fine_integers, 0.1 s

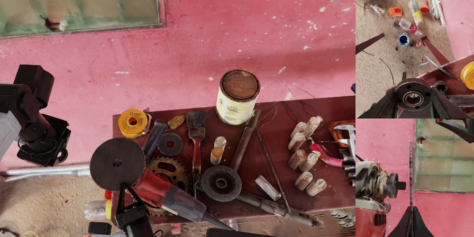R 260 117 116, 96 29 1, -3 6 100, 2. L 340 263 170, 6 1 -100, 92 -39 5, 38. Camera 25 1 844, 49 -2 -87, -8 -100 -2
26041,11712,11587,9896,14350,13852,189,33956,26283,16961,25966,17207,833,3834

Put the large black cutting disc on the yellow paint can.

27089,7851,17206,10169,14000,14302,0,33965,26280,16942,25965,17204,837,2730
